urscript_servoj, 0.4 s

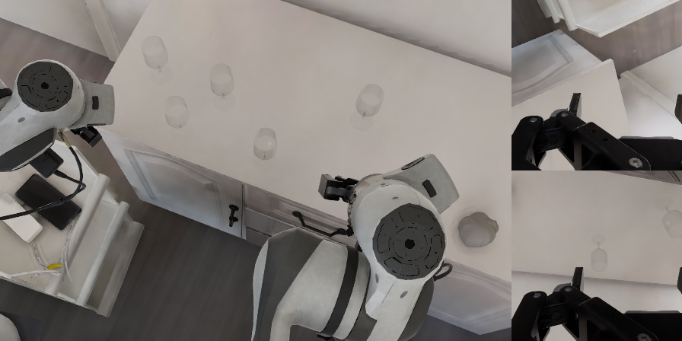R joints -4 -62 -7 -162 -2 127 -6, 351 -359 384, 47 2 -88, 1 100 3, 87. L joints -2 -20 -20 -149 22 136 -6, 437 194 240, 27 29 -92, 44 81 39, 88. Camera 40 -246 1213, 35 7 -94, 20 -98 0
servoj([-0.0651, -1.0840, -0.1257, -2.8221, -0.0328, 2.2161, -0.1044]) # right
rq_move(2) # right
servoj([-0.0354, -0.3444, -0.3559, -2.6015, 0.3812, 2.3802, -0.1085]) # left
rq_move(0) # left

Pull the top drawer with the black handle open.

servoj([-0.0246, -0.0545, -0.5589, -2.5369, 0.7851, 2.4487, -0.3536]) # left
rq_move(125) # left
